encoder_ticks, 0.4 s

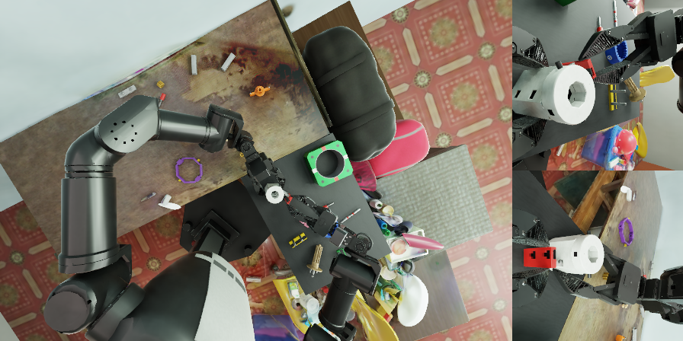R joints -17 -37 26 -102 -10 12 80, 357 -52 61, -19 84 -50, 98 22 0, 27. L joints 96 136 52 -89 54 -24 -40, 340 12 25, -27 -83 -49, -95 31 -1, 57. Camera 416 173 819, -8 -7 -99, 66 -75 0
1852,1630,2340,885,1939,2190,2961,27,3136,3599,2637,1035,2659,1779,1598,57

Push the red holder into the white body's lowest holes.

1853,1638,2347,874,1945,2203,2953,0,3135,3599,2632,1034,2657,1786,1597,15
